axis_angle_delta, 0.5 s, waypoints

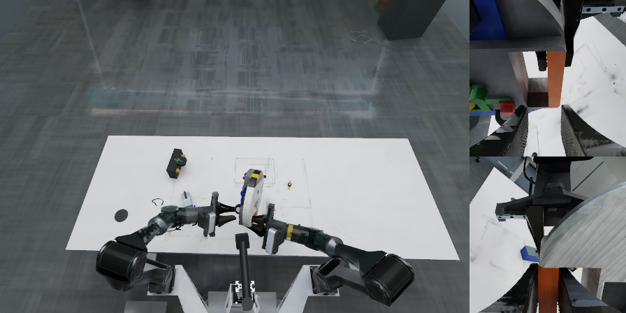R 154 -21 208, 30 94 -14, 72 -13 68, 13. L 186 36 198, 14 -94 -30, -71 12 -69, 26. Camera -110 8 1059, 53 2 -85, 1 -100 -2

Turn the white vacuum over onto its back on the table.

right position: 0.0 0.0 0.0; rotation: 0.07 -0.93 -0.37 0.1; gripper: 0.0
left position: -1.0 -0.2 -0.2; rotation: -0.26 0.53 -0.81 1.6; gripper: 2.6
